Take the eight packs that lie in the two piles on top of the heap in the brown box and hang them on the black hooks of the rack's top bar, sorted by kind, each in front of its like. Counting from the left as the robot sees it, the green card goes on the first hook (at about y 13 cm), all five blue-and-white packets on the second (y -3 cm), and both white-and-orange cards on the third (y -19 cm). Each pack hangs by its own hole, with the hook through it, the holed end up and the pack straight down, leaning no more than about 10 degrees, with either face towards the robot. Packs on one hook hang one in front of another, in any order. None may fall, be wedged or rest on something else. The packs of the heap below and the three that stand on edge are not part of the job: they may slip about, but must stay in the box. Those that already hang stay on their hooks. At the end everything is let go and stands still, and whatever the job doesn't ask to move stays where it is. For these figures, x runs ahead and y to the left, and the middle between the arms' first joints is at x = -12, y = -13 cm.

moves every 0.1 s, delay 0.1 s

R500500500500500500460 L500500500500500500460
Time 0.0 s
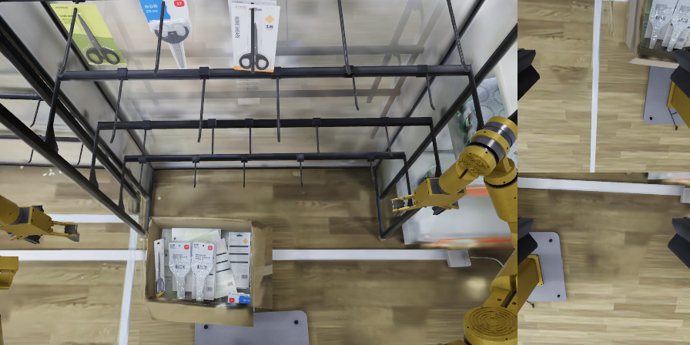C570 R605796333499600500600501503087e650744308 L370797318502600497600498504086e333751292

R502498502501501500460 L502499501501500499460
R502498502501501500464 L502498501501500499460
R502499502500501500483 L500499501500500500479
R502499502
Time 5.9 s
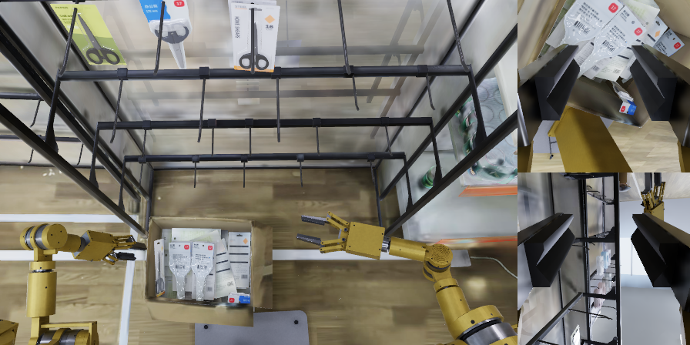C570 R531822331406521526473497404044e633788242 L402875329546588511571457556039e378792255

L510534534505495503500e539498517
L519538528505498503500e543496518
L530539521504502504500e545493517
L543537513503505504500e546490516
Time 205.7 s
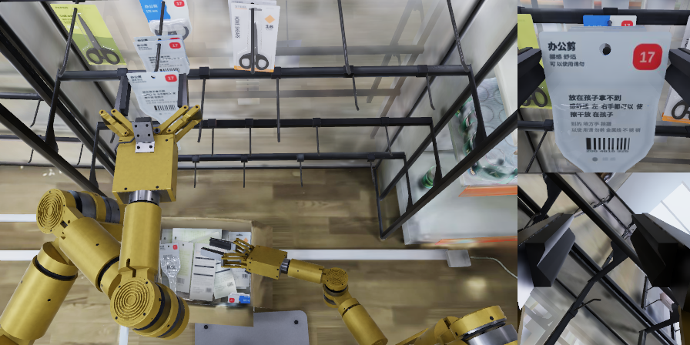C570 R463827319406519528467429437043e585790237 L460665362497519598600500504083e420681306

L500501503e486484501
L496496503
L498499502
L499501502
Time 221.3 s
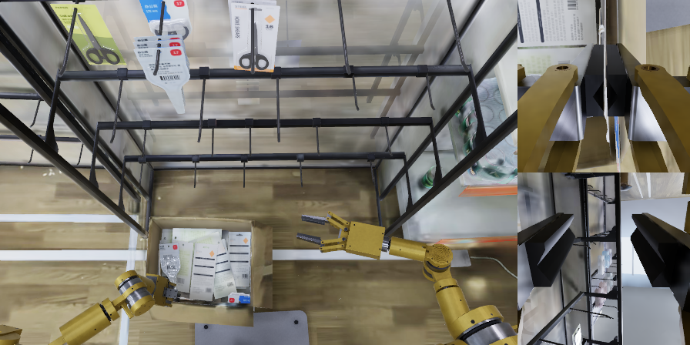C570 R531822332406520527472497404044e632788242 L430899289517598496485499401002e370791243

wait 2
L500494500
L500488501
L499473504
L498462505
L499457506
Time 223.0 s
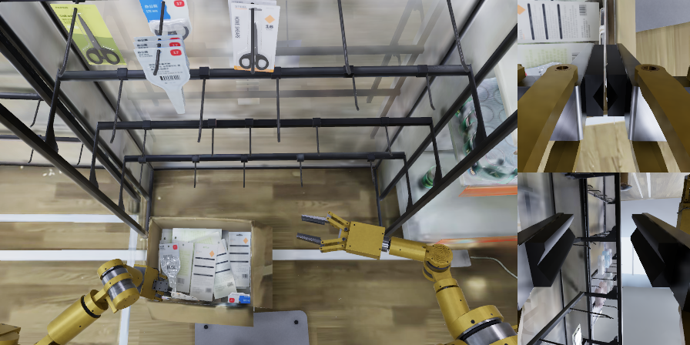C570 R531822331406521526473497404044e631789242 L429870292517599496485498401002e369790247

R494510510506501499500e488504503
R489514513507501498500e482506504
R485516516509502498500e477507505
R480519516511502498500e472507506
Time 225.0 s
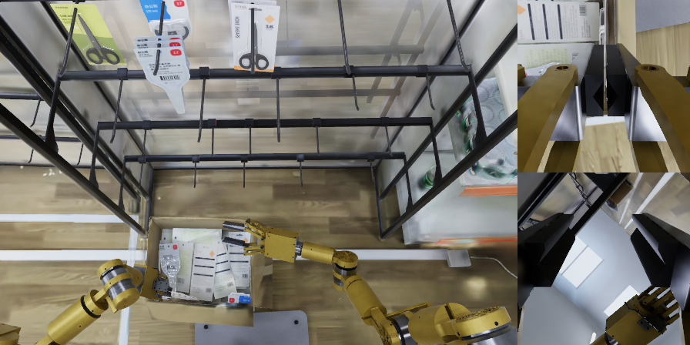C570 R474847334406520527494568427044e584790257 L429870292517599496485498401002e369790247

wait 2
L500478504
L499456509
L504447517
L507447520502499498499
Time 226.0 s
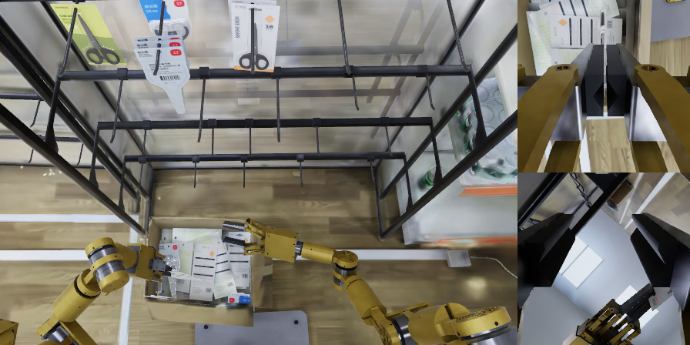C570 R474847334406520527494568427044e584790257 L435842306521598502491504401002e380788263

L507498513502498499499e510500501
L507498513502498499499e511500500
L510497511502498498499
L508498512502498499499
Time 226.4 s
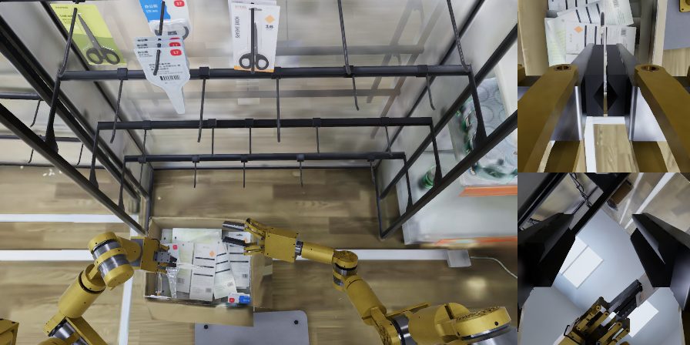C570 R474847334406520527494568427044e584790257 L438841311522597505494507400002e383788264

L507498512502498499499
L506498510
L506500510504500499499
L507502512506500499499
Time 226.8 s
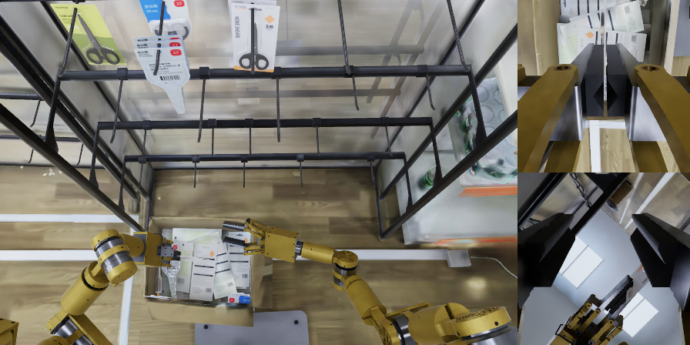C570 R474847334406520527494568427044e584790257 L441840317524597510496511401002e383788265

L507503510506500499499
L507503510506500499499
L506503510506499500499
L505503508505499500499
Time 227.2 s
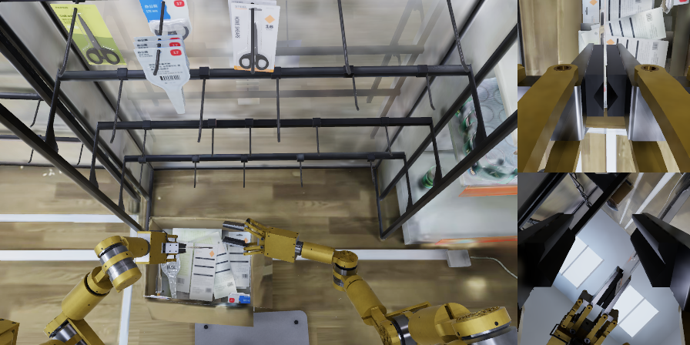C570 R474847334406520527494568427044e584790257 L444841322525595519497521402001e382789262

L506504508506501499499
L507506509508501499499
L506508508509501500499e497505479
L505508506508501500499e498504480
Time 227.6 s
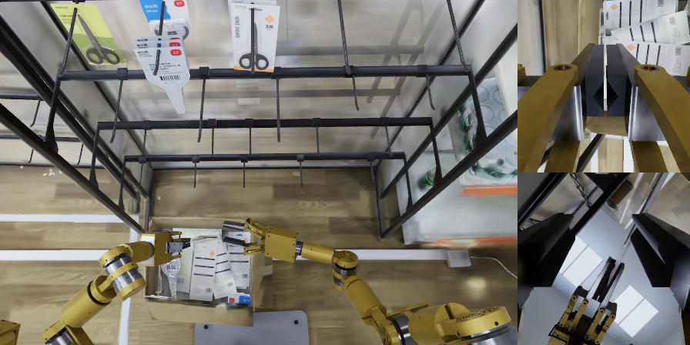C570 R474847334406520527494568427044e584790257 L447842327527591532497534406001e380790256

L507508505507501499499
L506508507508502500499
L505509508509502500499
L504508506508501500499
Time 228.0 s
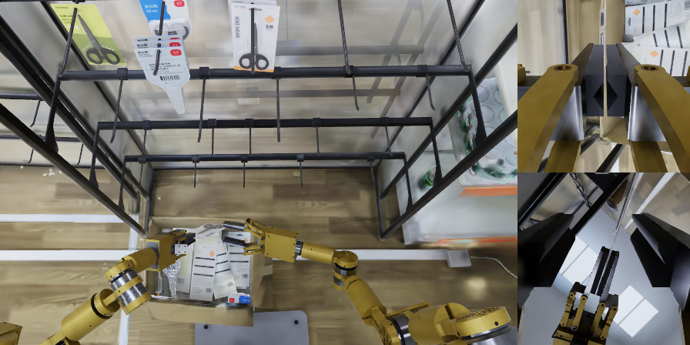C570 R474847334406520527494568427044e584790257 L451844331530585543496546411002e377791249

L504509505507501500499
L506509507508501500499
L505510507509501500499
L504509505507501500499
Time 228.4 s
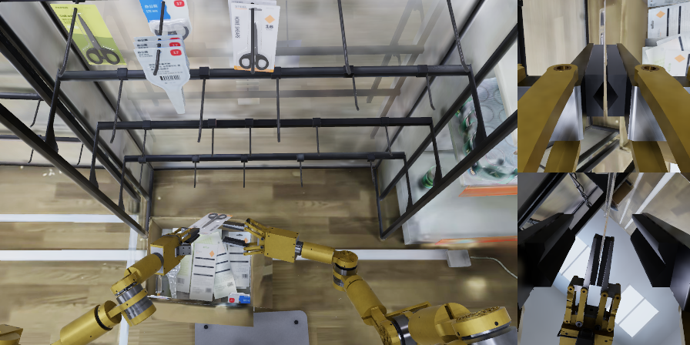C570 R474847334406520527494568427044e584790257 L454846335532579552496556417002e375791244

L506506502507501501499
L512502502508501500499
L514503499508502500499
L510502499506501500499
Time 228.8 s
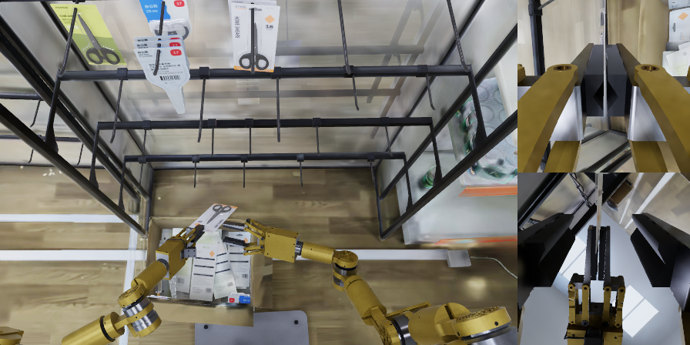C570 R474847334406520527494568427044e584790257 L458847337533572561495566425002e375791238

L513495490
L519487483
L524482481
L524481481
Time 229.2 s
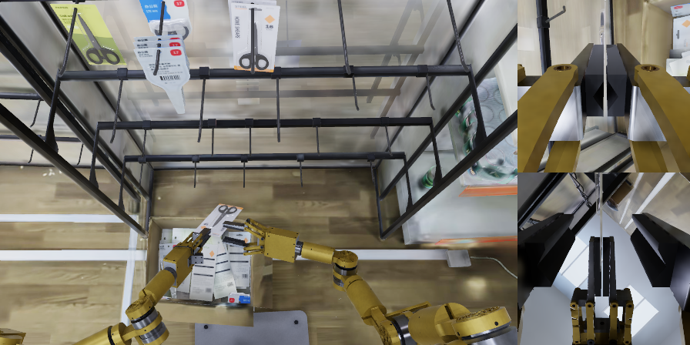C570 R474847334406520527494568427044e584790257 L465842331532571563495567426002e380791234

L524481480
L524481480
L515488488
L506496496
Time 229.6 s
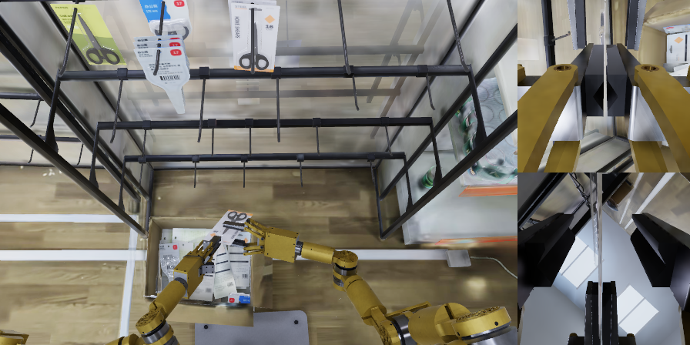C570 R474847334406520527494568427044e584790257 L472836324533571562495567426002e386791231

hold
hold
R500501499500500500460
R500500500500500500460
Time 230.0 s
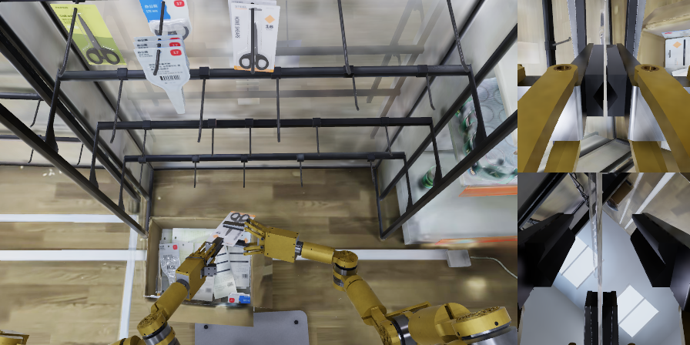C570 R474847334406520527494568427032e584790257 L472836324533571562495567426002e387791231

R500500500500500500468
R500500500500500500488
R500500500500500500495
R500500500500500500495
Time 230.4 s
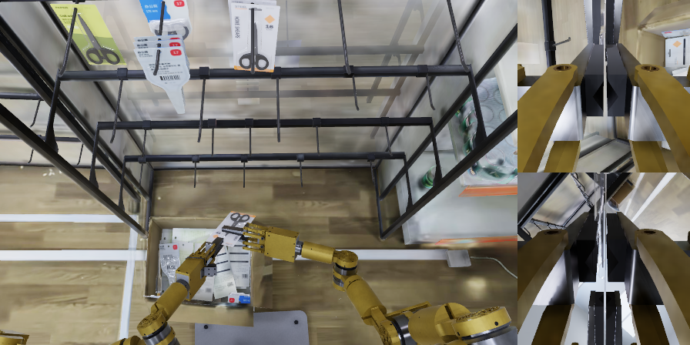C570 R474847335406520527493568427005e584790257 L472836324533571562494567426002e387791231

R500500500500500500495
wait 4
L500500500501501500534
L500500500501500500534
L498497496500500501540
L497492492500501500533e494500502
L497489490500500499521e492500502
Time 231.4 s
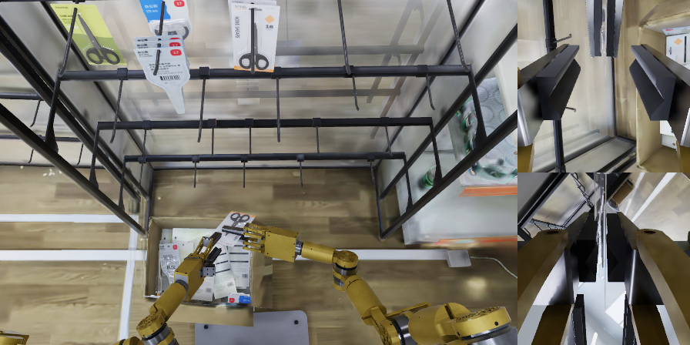C570 R474847335406520527493567426005e584790257 L471834323533571563495568427051e386791230

L495490491500500500509
L498493494
R500500500478505505495 L500497498494485486532
R500500500457509511495 L500499500487469472532
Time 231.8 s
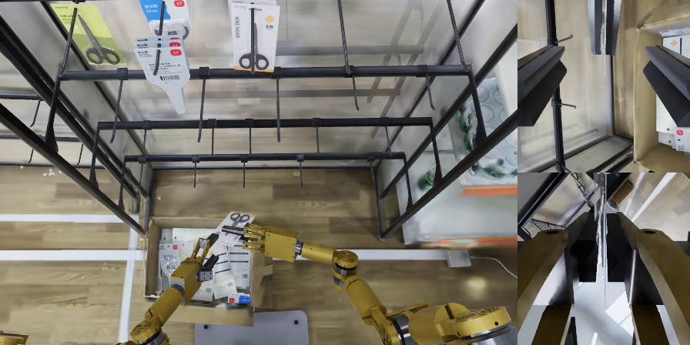C570 R474847335406520527485547413005e584790257 L470831321533570563517561423077e387790226

R500500499454510512495 L500502497483465468522
R500501500453510512495 L501502496483464467505e515494477
R500500500453510512495 L502502497483464467500e513494482
R500500500452510512495 L500501499484466469500
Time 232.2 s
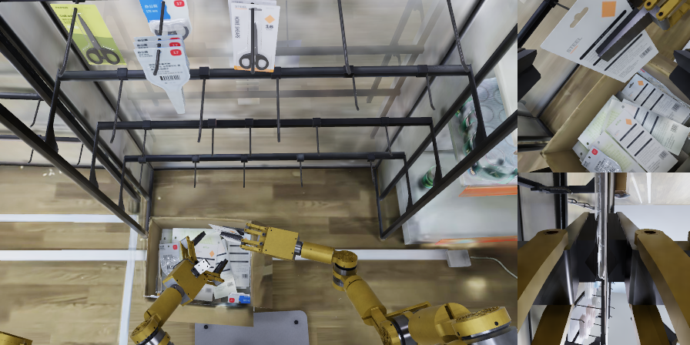C570 R474848334406521527468472409005e584790257 L470831321534570563578517439090e395787215

R500500500453510512495 L500501498484464468500
R500500501454510512495 L501501497484464468500e518489480
R495489491474506507495 L502492506490481482500e507502509
R491479481495501501495 L500480519499497497500
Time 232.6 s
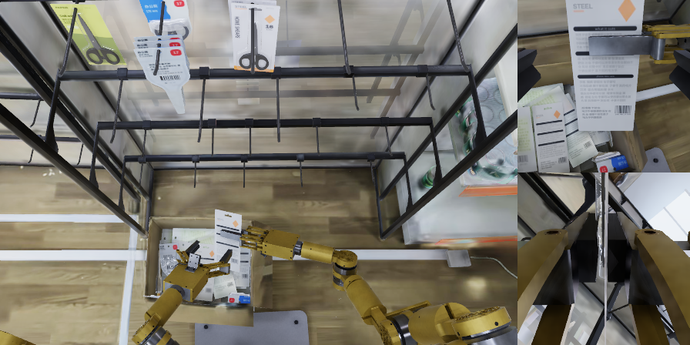C570 R473844333406520527467429438005e585790253 L469830322532572561594480474090e401785213

R489475475 L500471528
R489476475 L501472526e502510543
R493486484 L502481517e495509532
R498496493 L500490510503502501500
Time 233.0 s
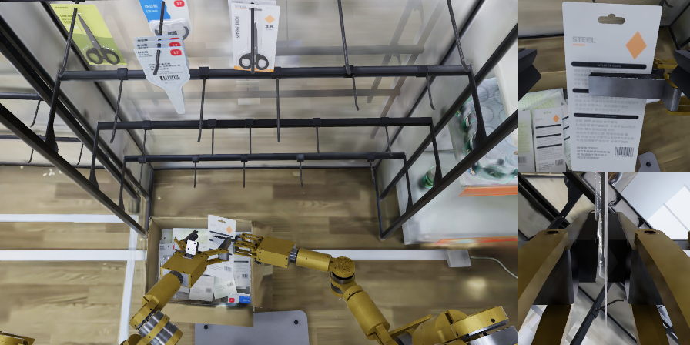C570 R469836326406520526467429438005e586791246 L470822330533571562594480474090e403787222

L499499502
hold
hold
hold
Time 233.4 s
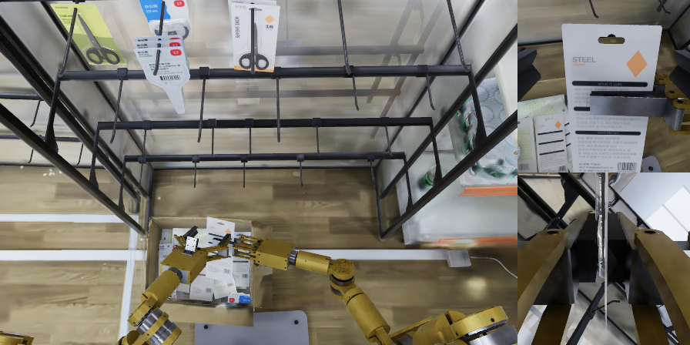C570 R469836326406520526467429438005e586791248 L470822330533571562594480473090e402788224

R497497497500495505495
R495494493501489510495
R495493497501488512495
R495492499501488512495
R494490498500492508495
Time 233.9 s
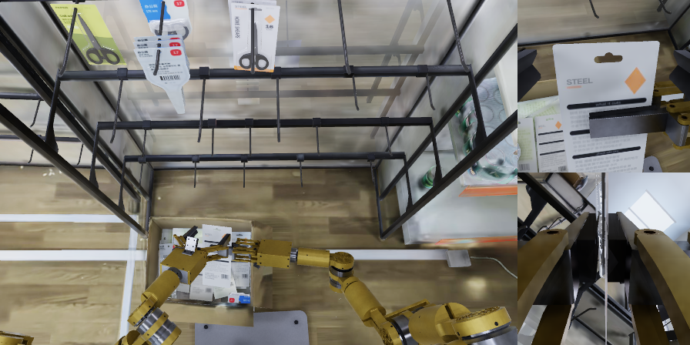C570 R466834319400504508491427432005e583789260 L470822330533571562594480473090e402788224

R494488499499495505495
R494489493500497503495
R495490492
R496491493500503497495
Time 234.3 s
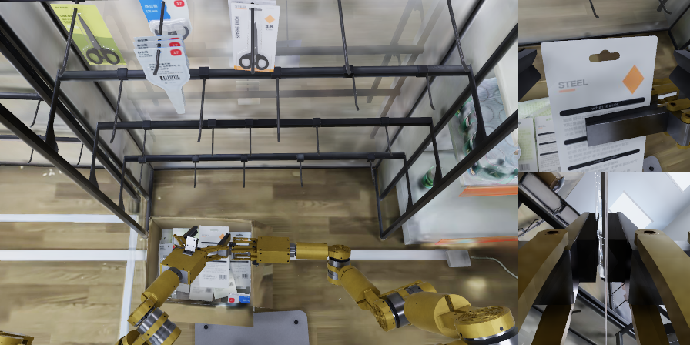C570 R464829320400499505497426432005e582787265 L470822330533571562594480473090e402788224

R497497493500506493495
R498498491501507493495
R499498493500507493495
R499498494499507493495
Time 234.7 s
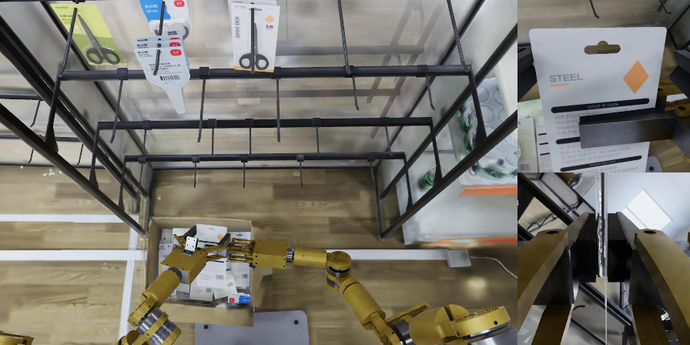C570 R463828319402511517480427435005e586791249 L469822330533571562594480473090e402788224

R500497494500507493495
R500499495500506492495
R501500497499506492495
R501499498500504496495
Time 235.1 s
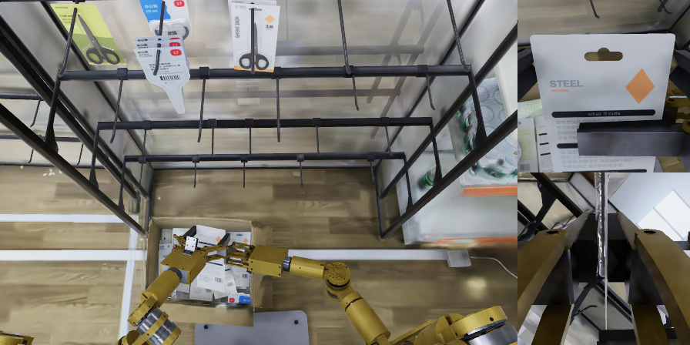C570 R463828318406522525467429438005e588791239 L469822330533571562594480473090e402788224

R500499498
hold
hold
hold
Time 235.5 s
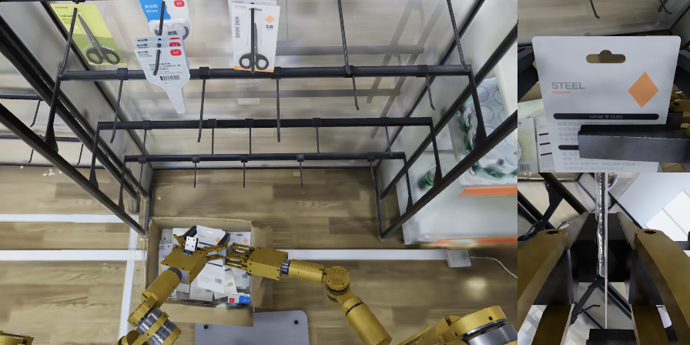C570 R463827317406522526466429438005e588791237 L469822330533571562594480473090e402788224

L500500500500500500484
L500500500500500500484
L500500500500500500487
L500500499499500500488
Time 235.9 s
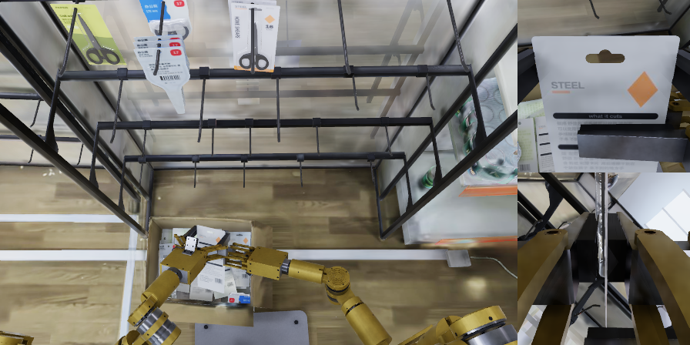C570 R463828318406522526466430438005e588791237 L469822330533571562594480473087e402788224

L500500500500500500488
hold
hold
hold
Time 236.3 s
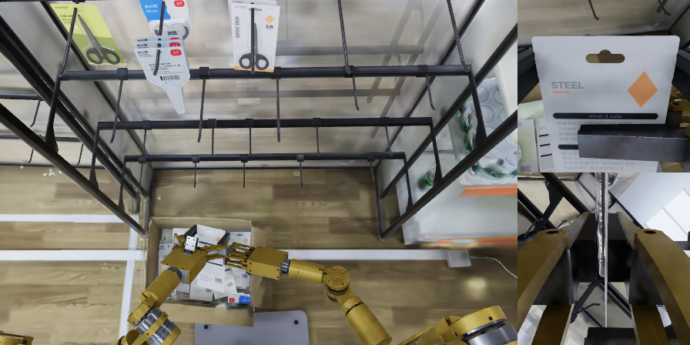C570 R463827318406522526466430437005e588791237 L469822330533571563594480472087e402788224

hold
R500500500500500500540
R500500500500500500540
R500500500500500500533
R500500500500500500513
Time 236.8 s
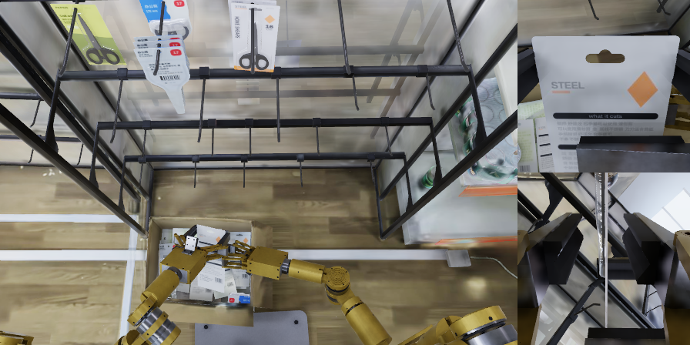C570 R463827318406522526466429438043e588791237 L469822330533571563594480473087e402788224

hold
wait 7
L496499504
L491497507
L489496510e484507523
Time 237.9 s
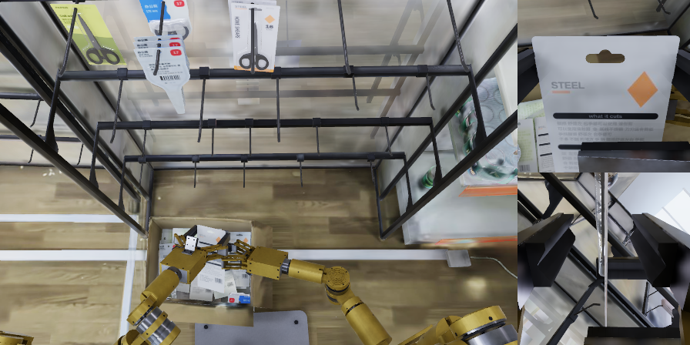C570 R463827318406522526466429438043e588791237 L468821331533571562594480472087e400788226

L489495511e479508529
L487494513
L488495512
L489496511e484503522
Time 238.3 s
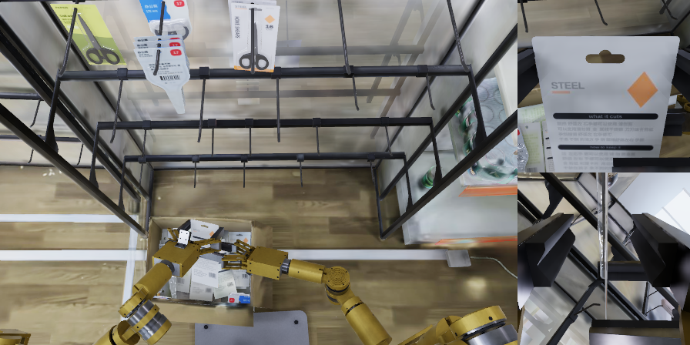C570 R463827318406522526466429438043e588791237 L464820335533571562594480472087e394790234

L490496509e482503524
L480484518505500501490
L472473524508499500490
L477465519514498500490
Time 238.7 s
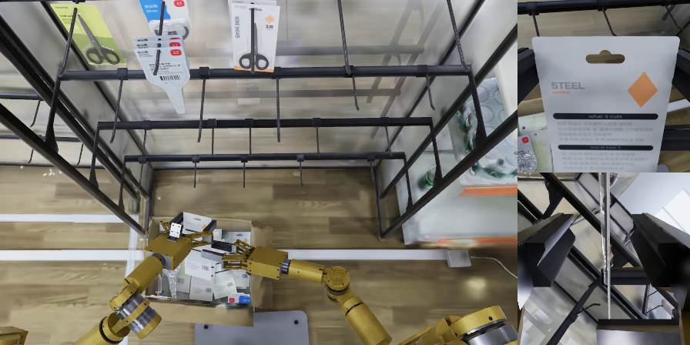C570 R463827318406522526466429438043e588791237 L457814341533568566594481472087e388791238

L485461511518498501490
L490465502517500501490e477500478
L489464503517500501490
L488464504518499501490
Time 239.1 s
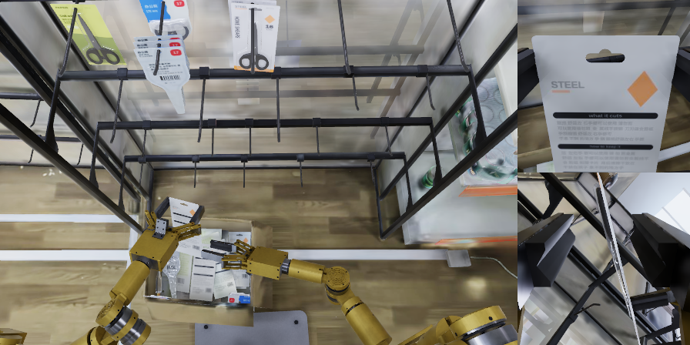C570 R463827318406522526466429438043e588791237 L452796347532547583595489470087e379791233

L490463504518499501490
L496462503517499502490
L501459504517498501490e500498484
L512456504517497500490e516500489
